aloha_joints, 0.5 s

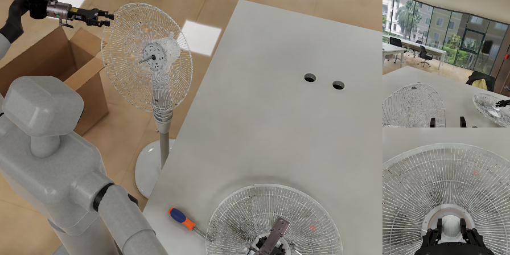R joints 60 114 -108 -98 84 -7 14, 294 -589 98, 74 -1 -67, -1 -100 0, 32. L joints -60 71 49 -75 -81 26 -62, 521 280 415, 44 -89 -9, -85 -45 28, 45. Camera -286 -682 1505, 46 34 -82, 59 -80 0
[-1.046, 1.237, 0.862, -1.305, -1.407, 0.452, -1.075, 0.64, 1.043, 1.989, -1.886, -1.710, 1.475, -0.120, 0.251, 0.45]

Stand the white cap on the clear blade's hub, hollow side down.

[-1.046, 1.237, 0.862, -1.306, -1.407, 0.452, -1.075, 0.64, 1.044, 1.973, -1.907, -1.699, 1.476, -0.139, 0.245, 0.00]
